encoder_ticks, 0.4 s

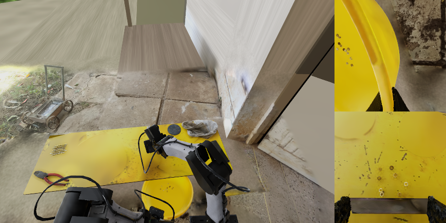R joints 39 109 68 -13 11 15, 388 34 65, 57 20 -80, 34 -94 1, 77. L joints -94 88 23 -14 -25 18, 53 16 -34, 40 -20 -90, -85 30 -44, 8. Camera -101 -18 868, 67 -2 -74, -3 -100 0
2488,3285,2818,1899,2174,2215,77,977,3054,2304,1894,1764,2254,8

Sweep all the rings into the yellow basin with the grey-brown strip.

2451,3425,3012,1833,2156,2194,37,977,3054,2304,1894,1764,2254,0
